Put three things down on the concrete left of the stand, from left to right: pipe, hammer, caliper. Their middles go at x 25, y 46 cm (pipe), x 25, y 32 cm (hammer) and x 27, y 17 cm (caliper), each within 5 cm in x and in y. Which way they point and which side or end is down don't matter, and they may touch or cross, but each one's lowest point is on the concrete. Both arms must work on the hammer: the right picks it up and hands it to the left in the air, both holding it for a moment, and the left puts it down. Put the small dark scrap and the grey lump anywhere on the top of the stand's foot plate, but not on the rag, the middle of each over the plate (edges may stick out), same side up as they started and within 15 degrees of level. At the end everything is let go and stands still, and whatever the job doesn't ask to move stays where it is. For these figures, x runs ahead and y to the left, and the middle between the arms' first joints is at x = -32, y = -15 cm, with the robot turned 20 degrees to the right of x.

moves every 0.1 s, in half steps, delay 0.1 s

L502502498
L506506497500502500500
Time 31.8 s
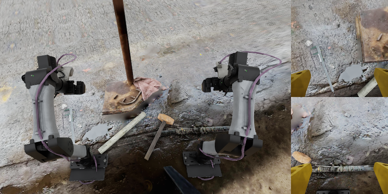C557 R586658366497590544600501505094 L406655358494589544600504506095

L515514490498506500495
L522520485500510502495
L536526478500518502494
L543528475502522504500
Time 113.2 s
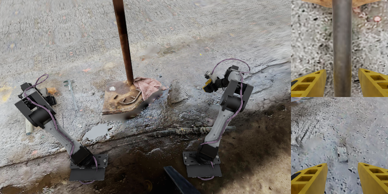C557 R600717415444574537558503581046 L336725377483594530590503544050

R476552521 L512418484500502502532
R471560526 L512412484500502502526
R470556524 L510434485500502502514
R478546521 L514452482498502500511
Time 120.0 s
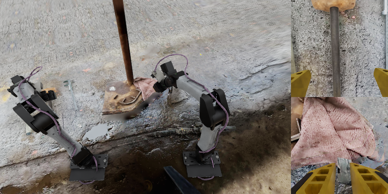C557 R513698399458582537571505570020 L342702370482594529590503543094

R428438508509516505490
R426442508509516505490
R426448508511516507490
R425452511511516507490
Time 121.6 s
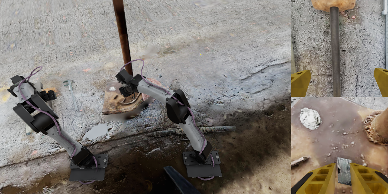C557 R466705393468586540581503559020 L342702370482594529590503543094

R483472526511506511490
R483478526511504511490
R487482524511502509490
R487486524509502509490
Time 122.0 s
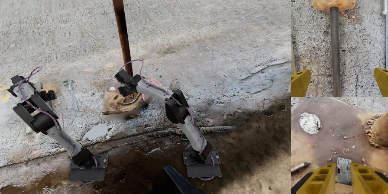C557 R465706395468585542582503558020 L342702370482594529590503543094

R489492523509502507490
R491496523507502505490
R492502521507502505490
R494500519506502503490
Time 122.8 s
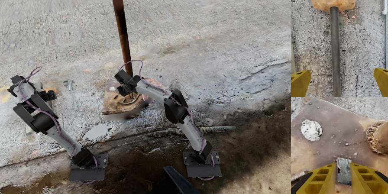C557 R463706396466583544582503557020 L342702370482594529590503543094

R501500512
R501500512
R503498510
R505498507
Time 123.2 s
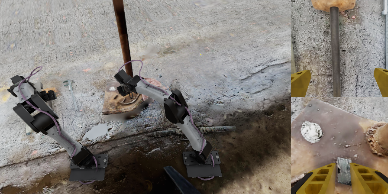C557 R462706397465582545582503557020 L342702370482594529590503543094

R505498506
R502498504
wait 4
R502496502
R502492502
R502492502500500500519
R502492502500500500519
R502492502500500500517
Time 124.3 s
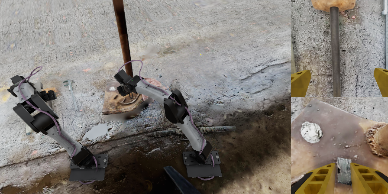C557 R463706398466582546582503557029 L342702370482594529590503543094

R498492496
R498492496
R498492496
R498488496
R499486494
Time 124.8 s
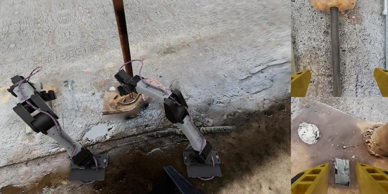C557 R463706398466582546583502556038 L342702370482594529590503543094

R503470492498498502506
R505454489498498502506
R514430480500498504524
R519410476501498506521
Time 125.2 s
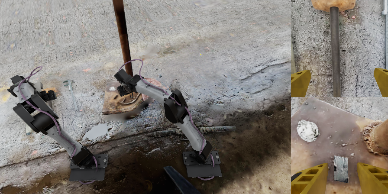C557 R464706397468584545583502556048 L342702370482594529590503543094

R529392469503498508532
R538372459505498511522
R543362455508498513520
R547362452510498515509
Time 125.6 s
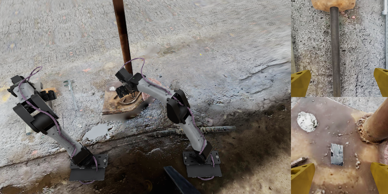C557 R469701393471586542583500556087 L342702370482594529590503543094

R537382457510498515505
R534404464507500511500
R519426476505500511500
R510442485505500509500
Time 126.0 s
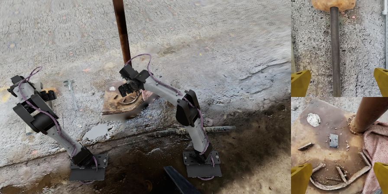C557 R475690388469585543582501557094 L342702370482594529590503543094

R507448487505500511500
R505448489507500511500
R503446490507500511500
R501440492508500513500
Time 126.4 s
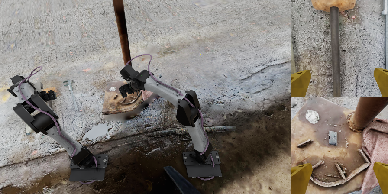C557 R476691387470586542583500556094 L342702370482594529590503543094

R499440494510500513500
R497452494507500511500
R496472496505500507500
R492496499
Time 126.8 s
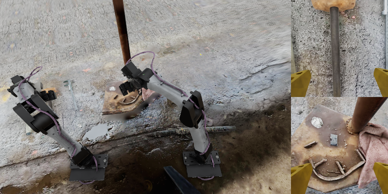C557 R477682387466582546582502557094 L342702370482594529590503543094

R492510501
R494512501
R496512502
R496510502
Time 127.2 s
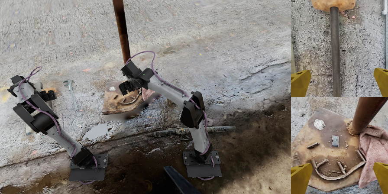C557 R476682386465582546582503557094 L342702370482594529590503543094

R498510502
R498508502
R498508502
R498510502
R498508502
R498508500
R498508500
hold
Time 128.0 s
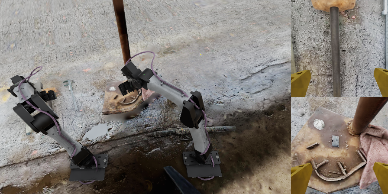C557 R476683387466582546582503557094 L342702370482594529590503543094

hold
hold
hold
hold
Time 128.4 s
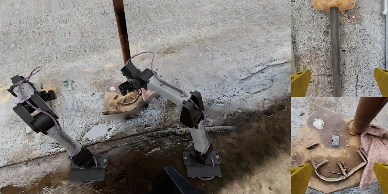C557 R476683387466582546582503557094 L342702370482594529590503543094

hold
hold
hold
hold
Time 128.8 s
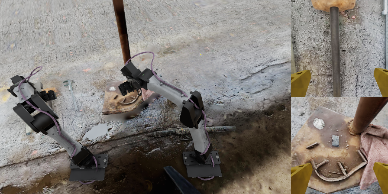C557 R476683387466582546582503557094 L342702370482594529590503543094

hold
hold
hold
hold
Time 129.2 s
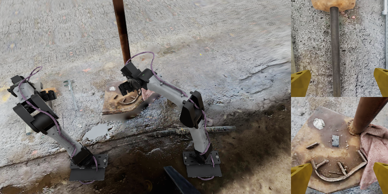C557 R476683387466582546582503557094 L342702370482594529590503543094

done
